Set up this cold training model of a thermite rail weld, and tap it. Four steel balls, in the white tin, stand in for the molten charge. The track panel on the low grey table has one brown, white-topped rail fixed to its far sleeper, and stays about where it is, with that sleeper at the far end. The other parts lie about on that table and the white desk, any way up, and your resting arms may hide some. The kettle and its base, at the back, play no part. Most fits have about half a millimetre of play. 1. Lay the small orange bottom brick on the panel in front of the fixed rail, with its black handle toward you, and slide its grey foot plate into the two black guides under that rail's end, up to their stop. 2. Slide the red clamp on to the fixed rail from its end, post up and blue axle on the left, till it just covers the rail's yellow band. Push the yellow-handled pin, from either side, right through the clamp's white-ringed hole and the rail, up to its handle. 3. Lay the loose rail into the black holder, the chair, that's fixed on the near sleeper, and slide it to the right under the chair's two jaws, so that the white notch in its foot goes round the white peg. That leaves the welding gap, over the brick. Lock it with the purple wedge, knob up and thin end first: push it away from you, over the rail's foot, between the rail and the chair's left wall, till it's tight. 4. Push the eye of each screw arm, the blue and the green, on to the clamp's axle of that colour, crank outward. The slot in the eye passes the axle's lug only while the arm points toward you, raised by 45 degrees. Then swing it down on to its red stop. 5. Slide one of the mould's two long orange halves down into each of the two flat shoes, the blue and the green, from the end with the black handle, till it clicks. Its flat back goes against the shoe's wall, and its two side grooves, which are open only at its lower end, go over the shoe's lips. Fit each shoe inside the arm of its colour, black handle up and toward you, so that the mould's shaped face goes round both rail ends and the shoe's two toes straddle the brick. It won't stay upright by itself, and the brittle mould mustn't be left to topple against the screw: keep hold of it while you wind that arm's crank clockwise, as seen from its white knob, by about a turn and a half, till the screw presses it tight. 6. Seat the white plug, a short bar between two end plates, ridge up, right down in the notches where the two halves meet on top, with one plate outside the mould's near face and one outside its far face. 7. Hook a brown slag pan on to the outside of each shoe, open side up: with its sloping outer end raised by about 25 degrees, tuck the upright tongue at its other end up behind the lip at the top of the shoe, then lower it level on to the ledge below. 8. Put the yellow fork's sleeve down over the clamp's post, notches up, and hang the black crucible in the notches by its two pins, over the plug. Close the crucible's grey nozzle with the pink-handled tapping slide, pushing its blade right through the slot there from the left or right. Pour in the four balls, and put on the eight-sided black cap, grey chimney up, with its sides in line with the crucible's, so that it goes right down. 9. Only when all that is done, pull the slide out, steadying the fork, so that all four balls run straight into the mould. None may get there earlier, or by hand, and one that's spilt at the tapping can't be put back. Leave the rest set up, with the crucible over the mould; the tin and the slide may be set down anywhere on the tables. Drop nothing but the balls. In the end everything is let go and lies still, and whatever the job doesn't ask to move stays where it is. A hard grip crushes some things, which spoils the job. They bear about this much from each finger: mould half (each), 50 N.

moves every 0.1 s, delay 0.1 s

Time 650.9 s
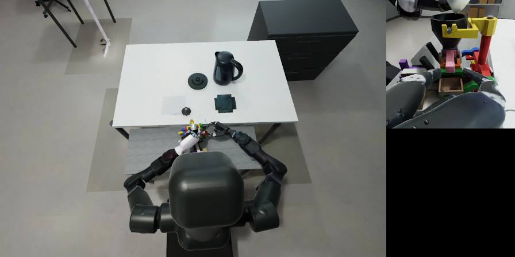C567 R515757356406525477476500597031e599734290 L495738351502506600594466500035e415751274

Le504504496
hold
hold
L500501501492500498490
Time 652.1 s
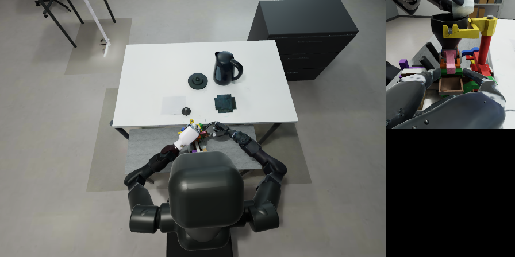C567 R515757356406525477476500597031e599734290 L495739353505549587590459518035e415749279

L497491507485500497490
L498491507485500497490
L497492508484500497490e494479521
L497491508484500497490e493476523
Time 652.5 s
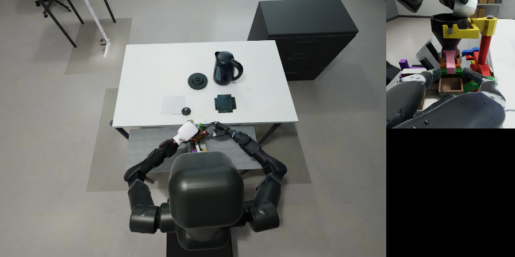C567 R515757356406525477476500597031e599734290 L495738354511572569587460528035e416744285

L495491510485499498490
L496491509484499497490
L497490509484499497490
L496490509484499497490
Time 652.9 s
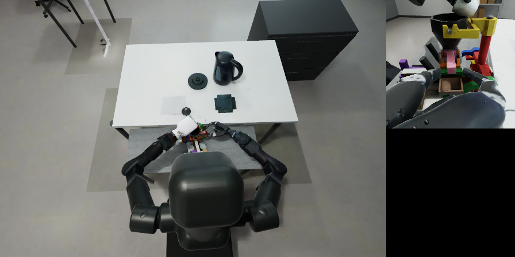C567 R515757356406525477476500597031e599734290 L495737355515586548585464537035e414737292

L497490509484499497490e498478518
L496491509483498497490e498478517
L495491510484498497490
L497493508491499498490
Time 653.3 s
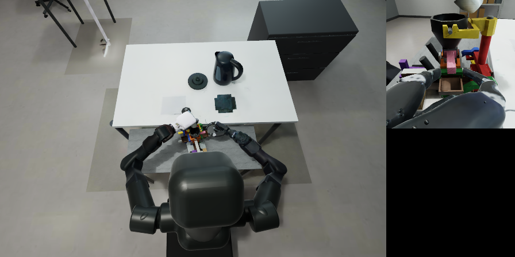C567 R515757356406525477476500597031e599734290 L494735357521595525583470546035e414731298

L497494507
L499496503
L499498502
L499498501
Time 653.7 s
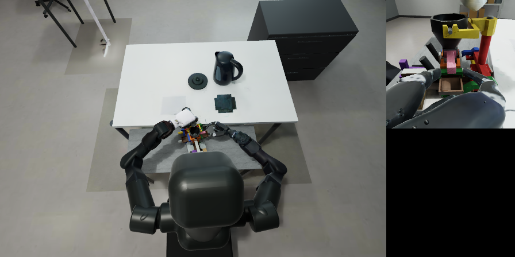C567 R515757356406525477476500597031e599734290 L494734359522595520582471549035e415729300

L499498501
L499498501
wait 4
L491498506496495499490
L481497511492489497490
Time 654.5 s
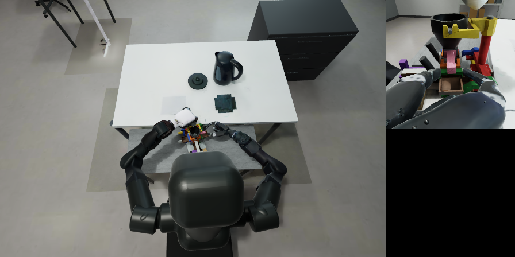C567 R515757356406525477476500597031e599734290 L493734359522595521582471549035e415729300

L473498517490486495490
L472502517489486494490
L471509518488486494490
L471514517488486493490
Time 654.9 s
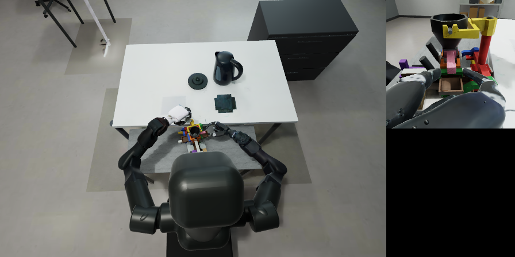C567 R515757356406525477476500597031e599734290 L484733364526596511571473565035e412728299

L472517517489486493490
L473519516489485493490
L476519514489485492490
L480518513490486492490
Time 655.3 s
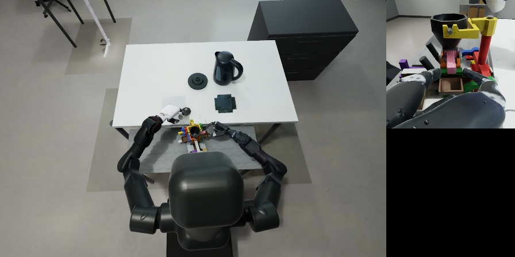C567 R515757356406525477476500597031e599734290 L474738370534594503555477581035e411730296

L484519513490486492490
L486519513490486492490
L488520513489486491490e515515496
L488520513489486491490e518515498
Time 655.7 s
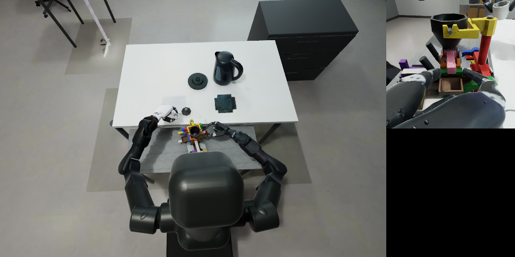C567 R515757356406525477476500597031e599734290 L466744376544590499536483592035e412733295

L486524515488487491490
L483527518488488491490
L480527518490488492490
L482522516493490493490
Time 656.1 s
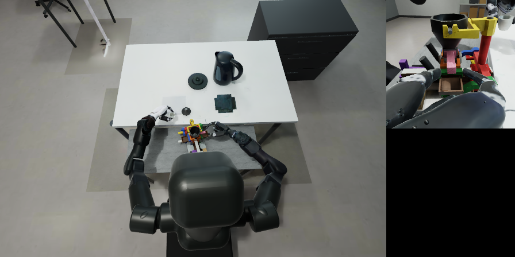C567 R515757356406525477476500597031e599734290 L458753382555584495518494598035e417736295

L487518513494493495490
L493511508496496497490e510501504
L496509506498498497490e510503503
L499510504499499497490
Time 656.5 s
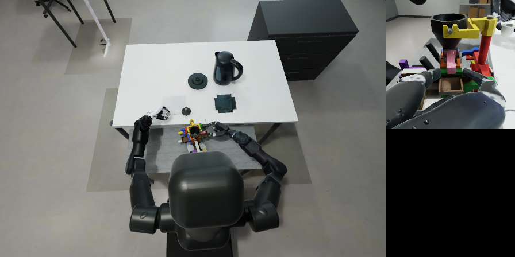C567 R515757356406525477476500597031e599734290 L452759386560580496508499600035e418736296

L498512503498498498490
L498511502498498498490
L500506502
L502506501
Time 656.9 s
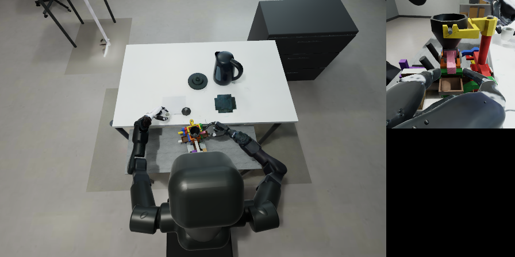C567 R515757356406525477476500597031e599734290 L450763387562578495506502600035e420736296

L504506501
L504508500
L504509499
L504507499
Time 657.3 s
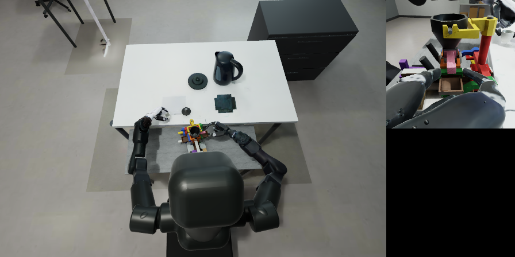C567 R515757356406525477476500597031e599734290 L450765388562578495506501600035e421737297

L504504499
L503503499
L503502499
L503503499
L503502499
L502502499
